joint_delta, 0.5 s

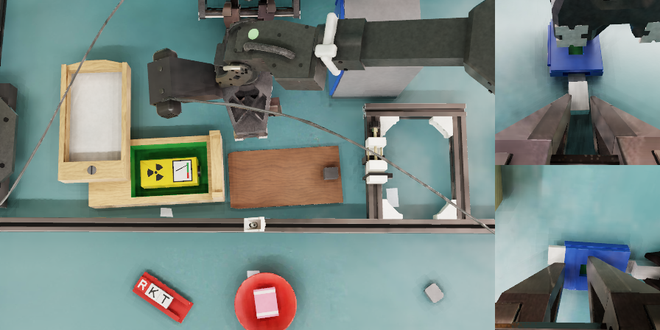R joints -9 37 -12 0 65 -15, 79 25 23, 1 -1 -100, 99 11 1, 13. L joints 36 59 -28 -45 99 135, 150 23 13, -85 -2 -53, -2 100 -1, 13. Camera -162 14 804, 18 1 -98, 1 -100 -1

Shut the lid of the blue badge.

R500502497501497501499 L507505501503498498487
